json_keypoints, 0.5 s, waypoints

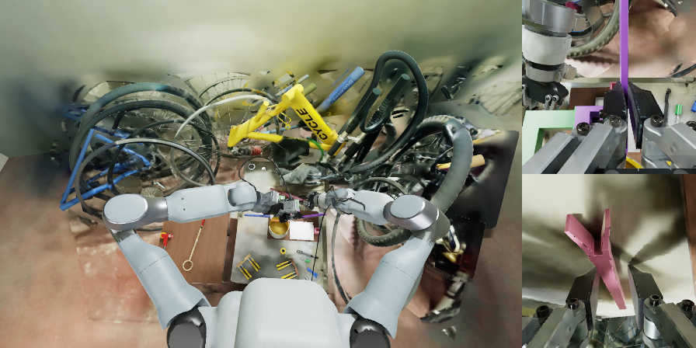R 539 -127 11, 28 59 -75, -90 43 -1, 25. L 376 -109 233, -2 -78 -63, -100 2 0, 5. Camera 79 34 1187, 46 3 -89, 5 -100 -1
{"right": {"points": [504.7, -198.4, 101.8, 559.4, -136.9, 11.6, 518.3, -117.5, 11.3]}, "left": {"points": [378.3, -16.0, 308.6, 364.1, -109.2, 233.3, 388.8, -109.7, 233.4]}}

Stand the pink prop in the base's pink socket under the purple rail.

{"right": {"points": [504.9, -198.5, 101.8, 547.9, -131.4, 11.5, 529.8, -123.0, 11.4]}, "left": {"points": [378.8, -15.9, 309.0, 366.6, -109.2, 233.8, 386.6, -109.8, 233.9]}}
